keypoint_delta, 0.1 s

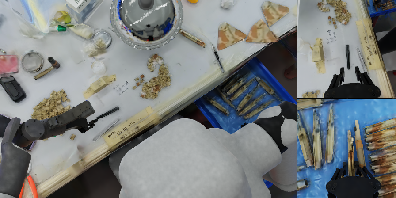R 475 1405 114, 45 84 31, 56 0 -83, 22. L -195 1046 129, 56 78 28, 45 0 -89, 29. Camera 1121, 0 98 18, 100 0 0

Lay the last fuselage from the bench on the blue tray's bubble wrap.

R498500500494501509505501493 L500500500502500496498500504
